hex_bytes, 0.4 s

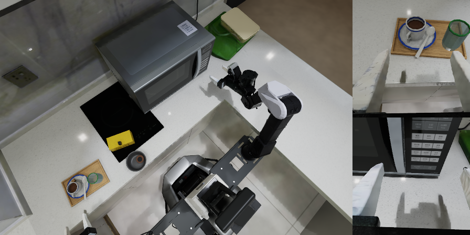R 217 746 525, -62 22 76, 78 2 63, 90. L -396 772 -163, -56 37 74, 80 -1 60, 69. Camera 926, 0 94 34, 100 0 0

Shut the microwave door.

8048008088008008001AF8008008008008008004F0
